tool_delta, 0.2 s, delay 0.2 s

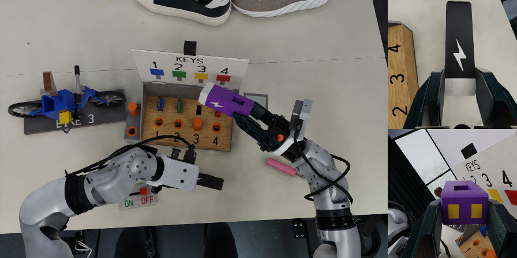R 88 613 205, -81 -23 55, 38 51 77, 38. L -13 751 102, 60 80 -3, -25 15 -96, 26. Camera 835, 0 96 27, 100 0 0

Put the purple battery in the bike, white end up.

R501500500500500500462 L530511542497512481474
